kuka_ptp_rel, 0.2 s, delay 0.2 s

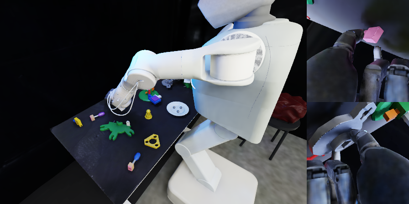R joints 81 -50 -32 100 -65 -55 -37, 478 -188 49, 43 44 -79, -71 70 0, 33, tips -48 -73 201, -47 -118 202, -26 -75 100, -5 -78 93, 13 -85 83. L joints 86 -21 -59 46 -13 -26 14, 626 194 28, 28 -54 -79, 89 45 0, 32, tips -44 76 197, -44 117 197, -25 77 99, -4 79 94, 15 84 84. Camera -80 660 622, 51 -60 -62, -77 -64 0

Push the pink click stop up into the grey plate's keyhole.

R: GRIP(0.0)
L: PTP_REL {A1 -0.72, A2 0.38, A3 0.17, A4 -1.13, A5 0.13, A6 0.18, A7 0.17}
L: GRIP(32.2)
